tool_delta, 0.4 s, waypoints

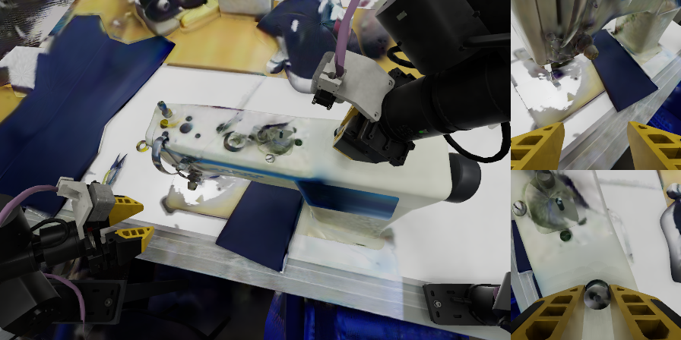R 116 293 180, -34 89 32, 47 -14 87, 20. L -219 418 85, 75 53 41, 60 -26 -76, 54. Camera 563, -4 92 39, 100 4 0

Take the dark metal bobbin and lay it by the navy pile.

R543427470487558430493 L576590492460555525501
